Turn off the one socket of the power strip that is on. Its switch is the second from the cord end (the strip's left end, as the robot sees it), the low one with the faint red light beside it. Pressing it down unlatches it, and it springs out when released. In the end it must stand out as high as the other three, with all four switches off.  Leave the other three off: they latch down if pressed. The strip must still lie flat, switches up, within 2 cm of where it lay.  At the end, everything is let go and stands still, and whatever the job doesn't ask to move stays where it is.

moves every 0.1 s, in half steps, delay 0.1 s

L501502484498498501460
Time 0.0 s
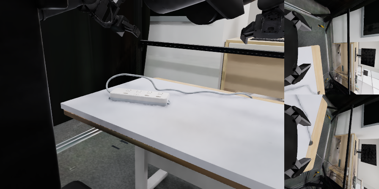C519 R600522447534559573591499458107e512487359 L490524532561559553567496426107e402489441

L500504469495494505460
L503506437490490507460
L505506416487488509460e498496464
L509510396483486510460e502494455
L506512390482486514460
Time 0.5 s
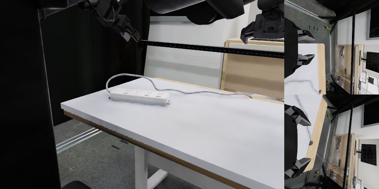C519 R600522447534559573591499458107e512487359 L490526519552567553574495433046e403489434

L510512382480484511462
L510514384480484511475
L503522387480486511491
L505526387480484511500
L505536387480484513500
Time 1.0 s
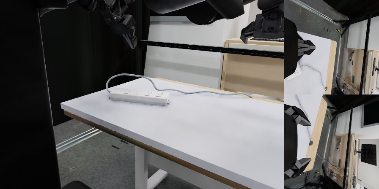C519 R600522447534559573591499458107e512487359 L491530491535580548585494447000e404487424

L505542387480486513500
L504552391480486513500
L503560393479486515500e497498495
L503566409482486514500e503502505
L503570430484488512500
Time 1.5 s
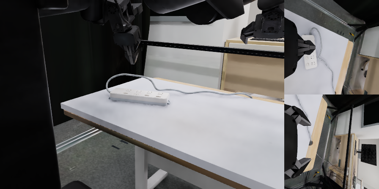C519 R600522447534559573591499458107e512487359 L491542465518591537593497462000e403485420

L501564452489492509500
L503556468492494506500
L502540484495496503500e501508527
L503524490e495510534
L500512500
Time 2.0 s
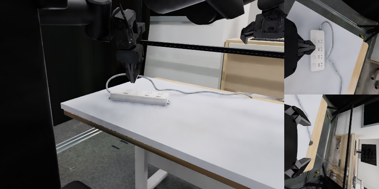C519 R600522447534559573591499458107e512487359 L491556456510595530595500469000e405486422

L501504498
hold
hold
L504504501
L508510502
L508508502e501508532
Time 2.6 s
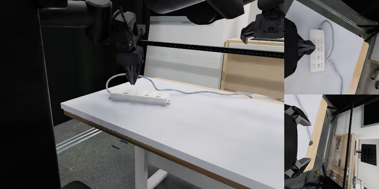C519 R600522447534559573591499458107e512487359 L492557456510595531595500469000e405487425

L508506502e500508537
L507510504
L506508502502500501500
L506508502
L508510500500498500500e504506530
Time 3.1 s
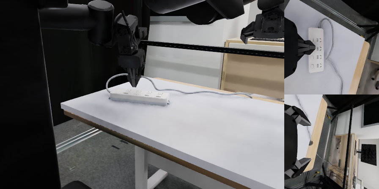C519 R600522447534559573591499458107e512487359 L493559456510595531595500469000e405488430

L506508500e502506538
L503510503
L504512501
L502510501
L504510501
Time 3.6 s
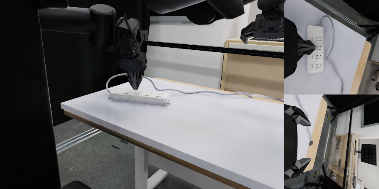C519 R600522447534559573591499458107e512487359 L494562456509595531595501470000e406489435

L504512499e501502525
L502508501e500502529
L499508504
L500508500
L500510500
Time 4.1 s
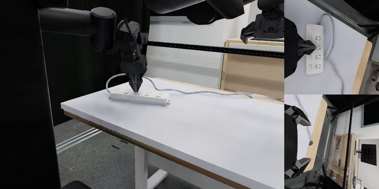C519 R600522447534559573591499458107e512487359 L494564456509595531595500470000e407489438

L502508501
L500506500e500502521
L499504498e497500524
L496506501
L494508500
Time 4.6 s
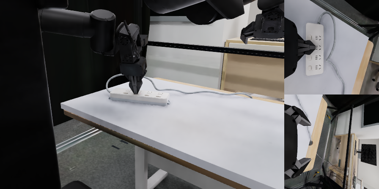C519 R600522447534559573591499458107e512487359 L494566456510595531595500470000e407490441

L492510500
L490512499
L500500500
L500500500500500500500
hold
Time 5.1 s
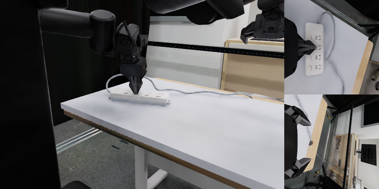C519 R600522447534559573591499458107e512487359 L494566456510594531595500470000e407490441

hold
L498486499
L498472499
L499454496500500500540
L496442491500500500540
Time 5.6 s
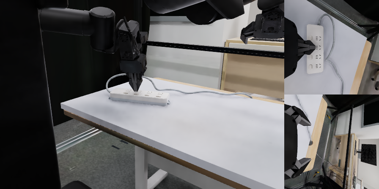C519 R600522447534559573591499458107e512487359 L494562456510594531595500470004e406489441

L497444482499500498540
L496450476499500498540
L493462473498500499540
L495470474501500498540
L495482482500500500537
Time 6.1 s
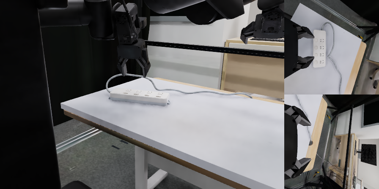C519 R600522447534559573591499458107e512487359 L493550452510594531596500471075e403489440

L496490484498502499524
L500494492500500500512
L499498496
hold
hold
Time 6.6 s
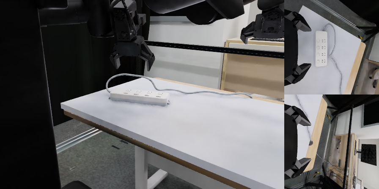C519 R600522447534559573591499458107e512487359 L492548450510594532596500470106e402489438

hold
hold
hold
hold
hold
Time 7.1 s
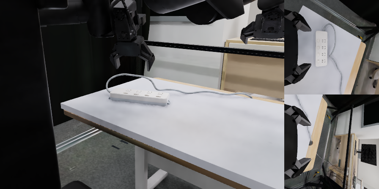C519 R600522447534559573591499458107e512487359 L492548450510594532596500471106e402489438

hold
hold
hold
hold
hold
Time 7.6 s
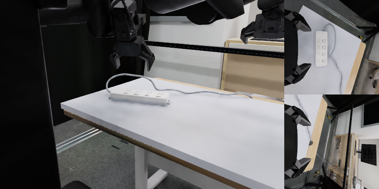C519 R600522447534559573591499458107e512487359 L492548450510594532596500471106e402489438

done
